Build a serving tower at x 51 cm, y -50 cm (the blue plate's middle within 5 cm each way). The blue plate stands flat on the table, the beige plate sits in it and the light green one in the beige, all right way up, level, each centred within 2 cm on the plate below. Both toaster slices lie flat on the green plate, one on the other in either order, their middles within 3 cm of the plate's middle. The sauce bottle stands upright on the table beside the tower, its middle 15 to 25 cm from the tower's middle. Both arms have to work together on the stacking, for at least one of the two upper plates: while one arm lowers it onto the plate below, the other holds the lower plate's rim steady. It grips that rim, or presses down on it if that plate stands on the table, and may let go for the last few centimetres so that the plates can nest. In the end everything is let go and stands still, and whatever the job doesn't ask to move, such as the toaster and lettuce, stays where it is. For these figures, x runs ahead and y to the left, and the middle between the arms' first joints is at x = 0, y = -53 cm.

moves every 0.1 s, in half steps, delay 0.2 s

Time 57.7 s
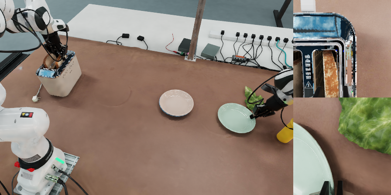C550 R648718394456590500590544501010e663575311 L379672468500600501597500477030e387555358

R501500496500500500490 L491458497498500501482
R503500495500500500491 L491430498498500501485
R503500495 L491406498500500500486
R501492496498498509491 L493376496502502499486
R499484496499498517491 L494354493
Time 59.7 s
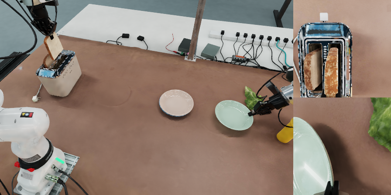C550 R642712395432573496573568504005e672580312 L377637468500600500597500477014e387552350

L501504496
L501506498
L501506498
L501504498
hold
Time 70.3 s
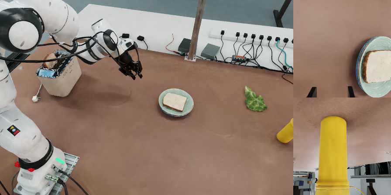C550 R696688369414541470533499405089e691603315 L484683442545589489585454474046e409559361

R493508504503504497500 L284430497500496527500
R492506502 L287430499500494527500
R494504500 L289432498500494527500
R496502499 L289432498500494527500
L291432499500494527500
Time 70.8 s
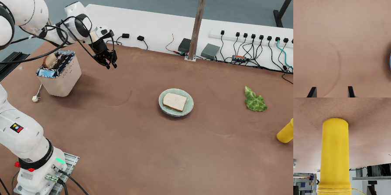C550 R696688370414542472531499405089e690601315 L449670450533594493590466473046e397554352

L294432501500494527500
L295430505500494527500
L296430508500494527500
L297430510500496527500
L297430510500498527500
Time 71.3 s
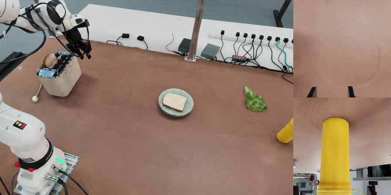C550 R695688369414542472531500405089e690600314 L414658456520598497595480475046e389552346

L297430510500498527500
L306436508499498525500
L316442507499496523500
L337468505496496522500
L349494505493498519500
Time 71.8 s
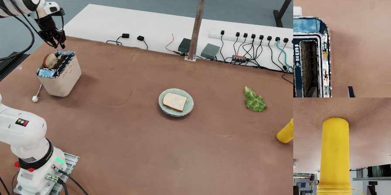C550 R695688369414542472531500405089e690600314 L381646463508600502597492476046e386552346

L380518502492498515500
L399532499489498514500
L429526494491498511500
L449516490493498511500
L461504487494498508500
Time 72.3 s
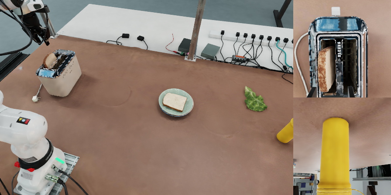C550 R695688369414542472531500405089e690600314 L364647467504600502597497477046e384552349

L466498483494498508500
L465496481496498507500
L467498479494498508500
L471498479495498506500
L480498483495498504500
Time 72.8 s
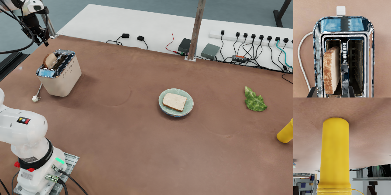C550 R695688369414542472531500405089e690600314 L362648467502600502597499476046e385553351

L492498486
L500496492
L503496495
L503496497
L504496499
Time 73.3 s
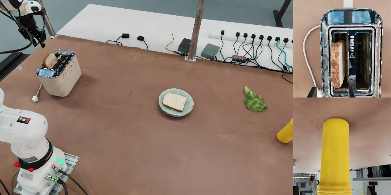C550 R695689369414542472531500405089e690601315 L359648465500600499597500477046e384553351

L504498499
L504498499
L504498499
L504498499
L504498499
L504500499
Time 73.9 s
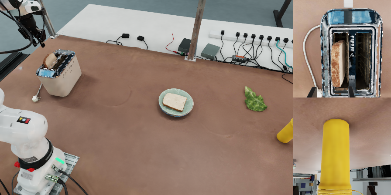C550 R696689370414543472531500405089e690601315 L359647465500600500597500477046e384553351

L504500499
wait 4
R482508495 L502524501
R464518492 L504544505
R446528487 L505574511500498500500
R434534482 L506598521
R429534477 L505604524
R427528474 L505598524
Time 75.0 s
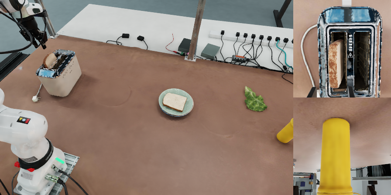C550 R691692369413541471531500405089e689600315 L360653465500600499597500477046e385553352

R429520471 L504584522
R429518471 L504572520503496497500
R437514471 L505562517505496494500
R444512473 L506556515505496494500
R460506478 L506542515504496493500
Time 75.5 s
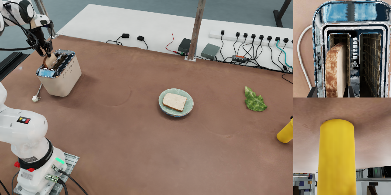C550 R681698367413540470532499405089e685597316 L359666466497600498597502477046e386555358

R474500483503504497500 L506532515504496493500
R483496486503504497500 L506522515504496493500
R488496489505502496500 L506518515504496493500
R490498488505502494486 L506518513504496493486
R490498488505502494486 L506518513504496493486
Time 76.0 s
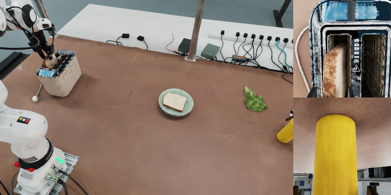C550 R677699365413540471532499405089e683593316 L360669466497600498597502477046e386555360

R488496487501502498486 L501518510503498495488
R485498486 L498514507
R488502487 L495508504
R491506492 L494502502
R495508497 L496496501
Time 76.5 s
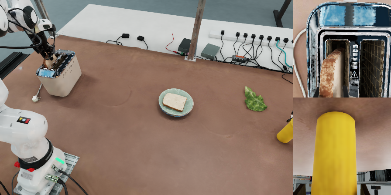C550 R676698364414543473530500405074e682590314 L361672468500600500598500480032e386556361

R498506501 L498494501
R501504504 L501494502
R504502505 L501494502
R504502505500500500460 L501494502500500500468
R506502505500500500460 L501494502500500500468
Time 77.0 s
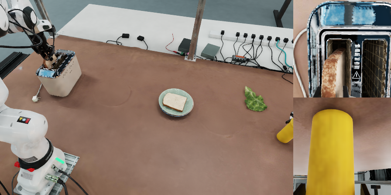C550 R675698363414542472531500405074e682590314 L360672468500600500598500479032e386556361

R505502503500500500460 L501496502500500500470
R505502503500500500460 L502496499498500501482
R505502503500500500460 L501498498498500501483
R505502503500500500460 L501498498498500501484
R505502503 L501498498498500501484
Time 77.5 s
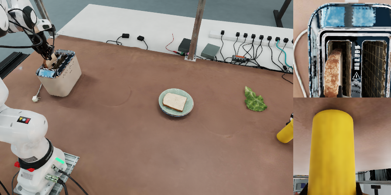C550 R675698363414542472530500405059e682590314 L360672468500600500598500479016e386556361

R505502503
R505502503
R503502503
hold
R502480499 L504480499
R502458499 L508458498
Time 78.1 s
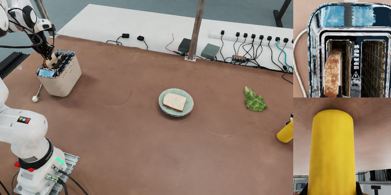C550 R675698364414542472530500405059e682590314 L360672468500600500598500479016e386556361

R502432499 L508428498
R498408494 L507406496
R496406493 L502380493
R493414490 L498364492
R492438488 L495368491502498506490
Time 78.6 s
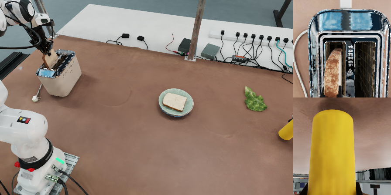C550 R677691365414542472531502405059e681588313 L362661469502600499597497478016e386555358

R489460484 L494380493502498506490
R487474483494502502490 L494412493500498506490
R486480481494502502490 L492438494500498508490
R486480481494502502490 L491468497498496509490
R486480481494502502490 L493488498498496509490
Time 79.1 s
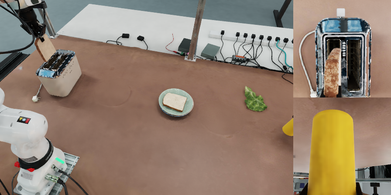C550 R677686366414543473531503405059e680585311 L363639468503600500597497477016e385553351

R487482483 L493498496498496507490
R490484486 L491500497498498507490
R493488492 L491500497500498506490
R497494497 L489500499500498508490
L492500500500498506490
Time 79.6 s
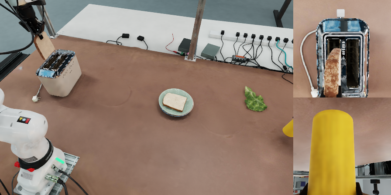C550 R676684364413542472531500405059e679583311 L363637468503600500597497478016e385553351

R502504501
R503506503
R503508503
R503506503
R503508503
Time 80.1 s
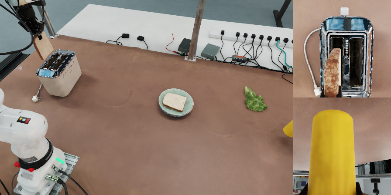C550 R675683363413542473530500405059e679582310 L362637467500600499598500479016e385553351

R503506503
R503506503
R501506504
R501506502
R501504502
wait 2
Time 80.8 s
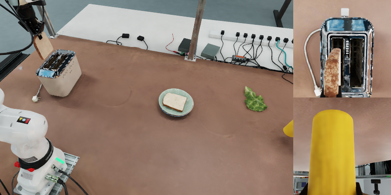C550 R675683363413542473530500405059e679582310 L362637468500600500598500479016e385553351

hold
hold
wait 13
R475500507 L527496492498500494490
R449500517 L552492485497500490490
R405502532500502500490 L598488473494500481490
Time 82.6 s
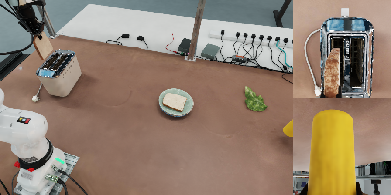C550 R675684364414542473530501405059e678582311 L362637468500600500598500479015e385553350

R369504545 L637486461493500471490
R336506551497508497490 L669490452491500463490
R319502550497508497490 L684496445490500459490
R313496545497510497490 L689510440489500457490
R314492543497510497490 L689522440489500457490
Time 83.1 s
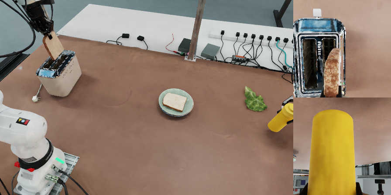C550 R654686375413541472531502405059e673582313 L383636463513599496596487477015e386552348

R320490541497512497490 L687534440489500457490
R325492542496512495490 L683542443490498459490
R327494541496512495490 L683546448490498459490
R327496543499512496490 L681548448491496461490
R333498541499510496490 L679546449491496461490
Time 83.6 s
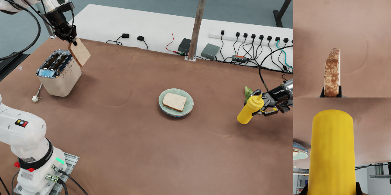C550 R619686386412541475528501404059e661579316 L418642454536593489590463477015e388551345

R342500538497510497490 L678546451491498461490
R370504532497510497490 L676546454491498461490
R394508529497510497490 L675550458492500459490
R429528521495508497490 L675554465492500459490
R455544518496508499490 L674558469491500461490
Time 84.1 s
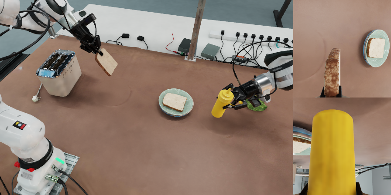C550 R590685395412542478526502403059e652579319 L451650443556581483579442480015e392552346

R477560515496508499490 L673560472491500461490
R489572514496506501490 L676558473491500461490
R495564512 L676560473491500461490
R495552510 L674562475491500461490
R495532510 L673570480491498463490
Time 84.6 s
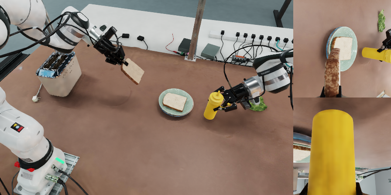C550 R585694396412542478524499403059e650583322 L484660434572565477563424483015e399554354

R496516507 L673576486493498462490
R496506507 L669590492493498462490
R495506506 L665602495492498465490
R495506504 L651606501492498467490
R495506504 L642604506493496471490
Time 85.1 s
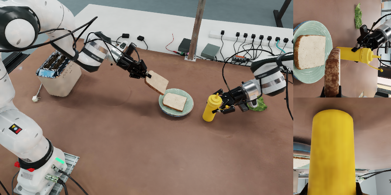C550 R585698396412542478524499403059e651587325 L513674424584547472545412486015e412563366

R494506502504504499530 L617596513495496476490
R496504499502502499530 L597586517497494482490
R520494503502502499530 L574572524498492486490
R545484503500500500523 L555560525498492488490
R572468510500500500510 L542548527499492490490
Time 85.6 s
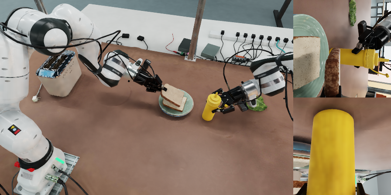C550 R584698398412542480523500403078e651587325 L531693419587538469536408488015e423576379

R589452513 L531538526500492492490
R598432513 L525524528500490492490
R600422508 L524512526500490492490
R584430500497494497500 L522504525500490492490
R565440495494494495500 L521500523500492492490
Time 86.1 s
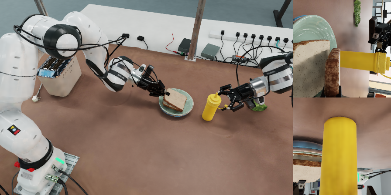C550 R597692402410541483520502402088e654586324 L534700420587537469536407489015e427582383

R540462488494494493500 L519500522500492494521
R524478482492494494500 L519502522500492494521
R515488479492494494500 L516504518500492494521
R513492480490494495500 L510504514501496496512
R513492480490494495500 L505504509
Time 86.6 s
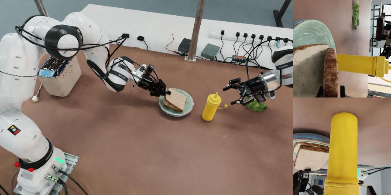C550 R603686404410541484519504402088e657584322 L536699422589536471534407489036e427583384

R513492480492494494500 L500500506
R512490484494496495500 L497496505
R510490491 L496494501
R509492495 L498496499
R505496496 L499496496
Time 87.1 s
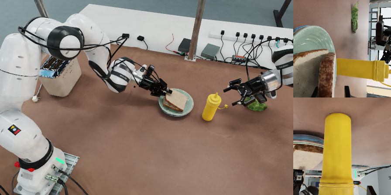C550 R604685402412542480522501402088e657583321 L537700423590534472533406490036e428585385

L498498494
L496498495503500510500
R498504499 L495500497505500517500
R498504499 L493498496510500533500
R498504499 L491494492511502543500
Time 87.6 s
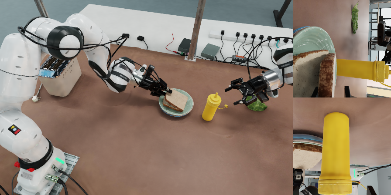C550 R605684402412543480522500402088e657583321 L537701424589536474535407489036e428584384

R498504499 L485490490512504548500
R498502499 L477486492512504548500
R498502499 L454486501512502547500
L435488505509502545500
L411474510509502543500
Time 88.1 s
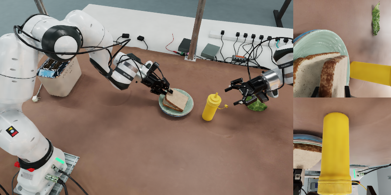C550 R605685402412543480522500402088e657583321 L537701425578559478556419482036e429579378

L397458512508502541500
L391440512507500531500
L392430507504500522500
L406438499502500514500
L417452489497500511500
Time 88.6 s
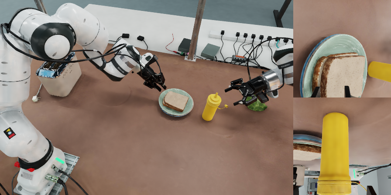C550 R605685401412542480522500402088e657583321 L524695431565574482570433477036e427572371

L440470482496502507500
L458484479494502508500
L469494480494502508500
L473496481496502507500
L476496482496502507500
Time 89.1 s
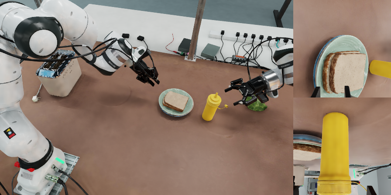C550 R605685401412542480522500402088e657583321 L517689432564575483572434477036e422566367

L476494482496502507500
L479492485495502506500
L486490489
L492492494
L499498496
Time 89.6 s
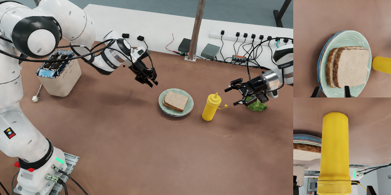C550 R605685401412542480522500402088e657583321 L514689430561577481573436477036e421566366

hold
L504504499
L504504501
L503504503
L502504506
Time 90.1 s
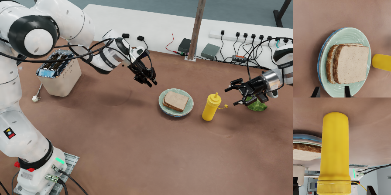C550 R605685401412542480522500402088e657583321 L513688429561577480573436477036e420565366

L502504506
L502504506
L503504503
L503504503
L503504503
L503504503
L503504503
L503504503
L503502503
L503502503
L504500505
L504500505
L503500503
L503500503
L503500503
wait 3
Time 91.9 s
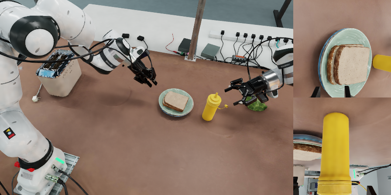C550 R605685402412543480522500402088e657583321 L514689430561577481573436477036e420565366

hold
hold
hold
hold
hold
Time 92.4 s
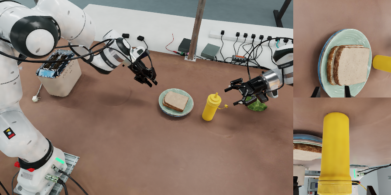C550 R605685402412542480522500402088e657583321 L514689430561577481573436477036e421565366

hold
hold
hold
hold
hold
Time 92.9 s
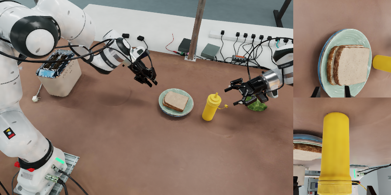C550 R605685402412542480522500402088e657583321 L514689430561577481573436477036e421565366

hold
hold
hold
hold
hold
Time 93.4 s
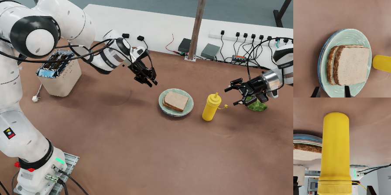C550 R605685402412542480522500402088e657583321 L514689430561577481573436477036e421565366

done
